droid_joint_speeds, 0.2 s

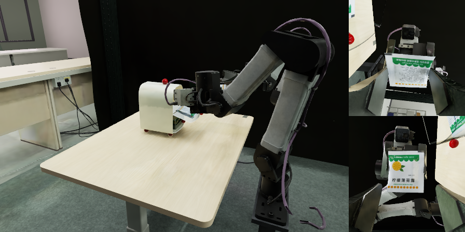R joints 45 73 17 55 -5 90, 227 -14 192, 65 76 -2, -2 -1 -100, 87. L joints -23 80 28 45 45 -87, 256 44 195, 37 -93 -9, 7 -7 100, 66. Camera 23 883 419, 40 -85 -34, -91 -42 0

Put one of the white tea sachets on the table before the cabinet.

[-0.50, 0.26, 0.22, 0.07, -1.11, -0.04, 0.00, 0.00, 0.00, -0.01, 0.03, 0.02, -0.01, 0.27]
